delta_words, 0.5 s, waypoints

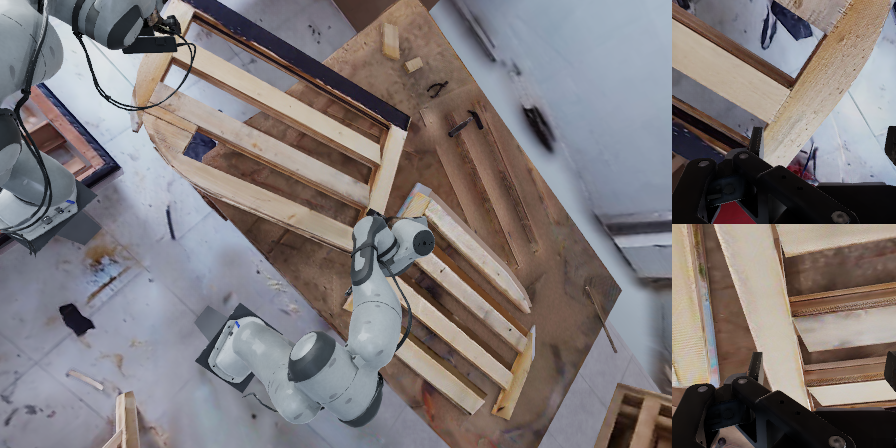R 704 1131 174, 19 94 29, -87 2 50, 88. L -27 1131 654, 19 96 18, -96 22 -16, 88. Camera 1405, 42 90 12, 90 -43 0

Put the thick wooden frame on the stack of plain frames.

R right 97 down 94 away 124 tipnear 5 ccw 6 tipleft 3 L right 71 down 94 away 70 tipnear 17 ccw 30 tipright 5
